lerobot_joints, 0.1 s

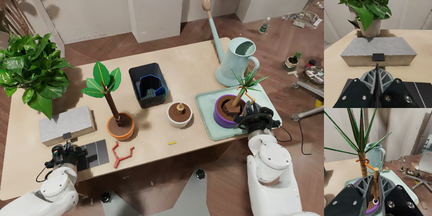R joints -118 -80 113 -129 22 31 -11, 400 -396 184, 90 -32 -31, -33 -94 -1, 9. L joints 58 -21 -9 -108 -79 -15 46, 443 314 39, 84 12 -53, 14 -99 0, 0. Camera 104 0 817, 48 -10 -87, -20 -98 0
{"right_j1.pos": -118.2, "right_j2.pos": -80.4, "right_j3.pos": 112.6, "right_j4.pos": -129.1, "right_j5.pos": 22.0, "right_j6.pos": 31.1, "right_j7.pos": -10.9, "right_grip.pos": 11, "left_j1.pos": 57.5, "left_j2.pos": -20.8, "left_j3.pos": -8.8, "left_j4.pos": -108.1, "left_j5.pos": -78.9, "left_j6.pos": -14.6, "left_j7.pos": 45.6, "left_grip.pos": 0}

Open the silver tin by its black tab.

{"right_j1.pos": -118.4, "right_j2.pos": -80.5, "right_j3.pos": 111.9, "right_j4.pos": -127.4, "right_j5.pos": 21.5, "right_j6.pos": 29.4, "right_j7.pos": -10.7, "right_grip.pos": 0, "left_j1.pos": 55.3, "left_j2.pos": -23.3, "left_j3.pos": -10.1, "left_j4.pos": -103.7, "left_j5.pos": -80.7, "left_j6.pos": -12.1, "left_j7.pos": 43.3, "left_grip.pos": 0}
